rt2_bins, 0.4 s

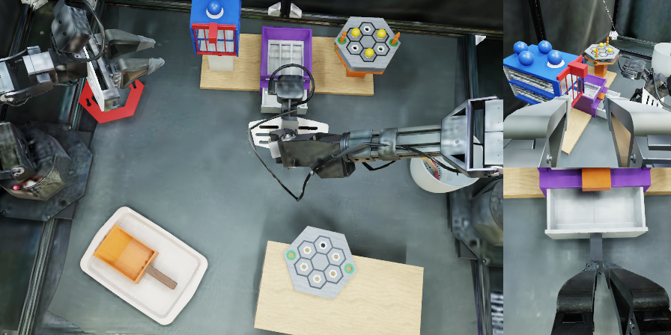R 146 -24 25, 57 2 -82, 6 -100 2, 1. L 151 214 270, 49 -83 -27, -86 -51 0, 29. Camera -225 24 916, 29 2 -96, 10 -99 1

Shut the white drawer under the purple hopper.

0 141 129 128 128 128 128 255 128 128 128 128 128 128 138
